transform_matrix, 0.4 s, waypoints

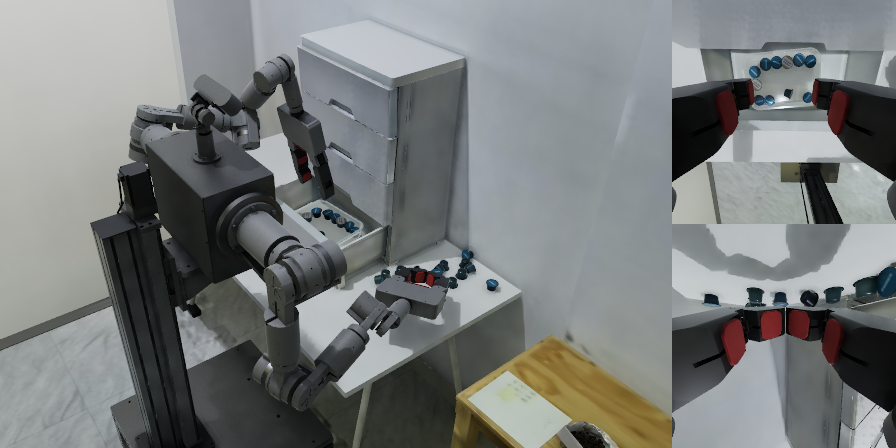R 599 -190 65, 81 48 -34, -51 86 0, 1. L 467 232 230, 23 0 -97, -4 -100 -1, 106. Camera -550 -1267 1316, 49 67 -56, 81 -59 0
right matrix: -0.294 -0.513 0.807 0.599 -0.173 0.859 0.482 -0.190 -0.940 0.002 -0.341 0.065; gripper: 0.001
left matrix: 0.973 -0.044 0.226 0.467 -0.046 -0.999 0.005 0.232 0.226 -0.015 -0.974 0.230; gripper: 0.106

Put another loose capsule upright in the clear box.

right matrix: -0.294 -0.513 0.807 0.596 -0.174 0.859 0.482 -0.192 -0.940 0.002 -0.342 0.070; gripper: 0.086
left matrix: 0.973 -0.044 0.227 0.467 -0.046 -0.999 0.003 0.232 0.226 -0.013 -0.974 0.230
